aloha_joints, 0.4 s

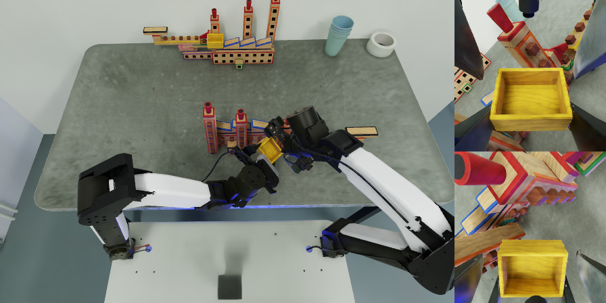R joints 33 63 53 -43 -1 77, 253 -142 160, 47 32 -82, -56 -61 -56, 83. L joints -75 102 53 26 -42 21, 238 -112 138, 82 -48 -32, -57 -61 -55, 63. Camera -125 -9 823, 48 1 -88, -1 -100 -1
[-1.307, 1.788, 0.921, 0.457, -0.737, 0.365, 0.72, 0.571, 1.096, 0.921, -0.757, -0.011, 1.348, 0.94]

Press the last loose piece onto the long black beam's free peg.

[-1.307, 1.788, 0.921, 0.457, -0.737, 0.365, 0.25, 0.579, 1.126, 0.891, -0.704, -0.005, 1.365, 0.95]
